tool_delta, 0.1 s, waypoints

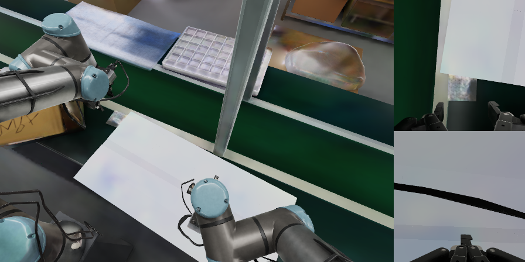R 39 730 164, 3 98 22, -90 -7 42, 0. L -336 639 494, 1 100 0, -33 0 -94, 66. Camera 759, 1 87 50, 100 -1 0

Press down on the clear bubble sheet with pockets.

R504498512500500500500 L497504565500500500501
